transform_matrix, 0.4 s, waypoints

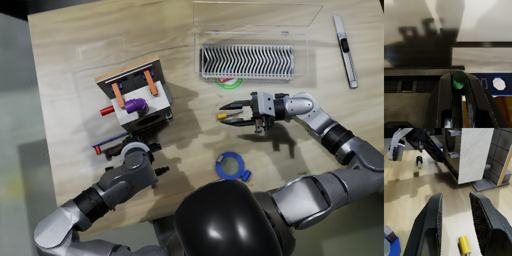R 218 -126 94, 40 91 -14, 92 -40 -1, 25. L 276 88 40, 56 -5 -83, 10 100 0, 10. Camera 100 19 931, 15 -8 -99, -46 -89 0
right matrix: 0.065 0.915 0.398 0.218 0.128 -0.403 0.906 -0.126 0.990 -0.008 -0.143 0.094; gripper: 0.025
left matrix: -0.822 0.096 0.561 0.276 0.081 0.995 -0.052 0.088 -0.564 0.003 -0.826 0.040; gripper: 0.010

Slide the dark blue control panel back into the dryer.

right matrix: 0.065 0.916 0.396 0.218 0.129 -0.401 0.907 -0.126 0.990 -0.008 -0.144 0.094; gripper: 0.024
left matrix: -0.823 0.094 0.561 0.276 0.080 0.996 -0.049 0.086 -0.563 0.004 -0.826 0.041; gripper: 0.000
